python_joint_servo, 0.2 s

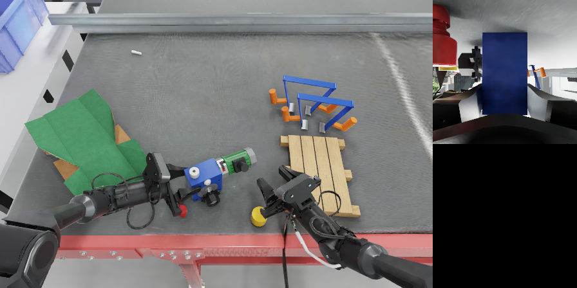R joints 16 76 -14 -8 -44 -1, 318 -183 114, 89 38 -25, -41 91 -8, 48. L joints -14 110 -50 72 -55 -35, 353 25 74, 31 -90 -32, 95 32 0, 54. Camera 0 -9 746, 57 -5 -82, -10 -99 -1
right.servo_j([0.281, 1.330, -0.244, -0.140, -0.775, -0.022])
right.gripper.move(0.048)
left.servo_j([-0.247, 1.928, -0.877, 1.255, -0.964, -0.603])
left.gripper.move(0.054)

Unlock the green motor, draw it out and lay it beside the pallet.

right.servo_j([0.500, 1.363, -0.330, 0.095, -0.698, -0.246])
left.gripper.move(0.013)
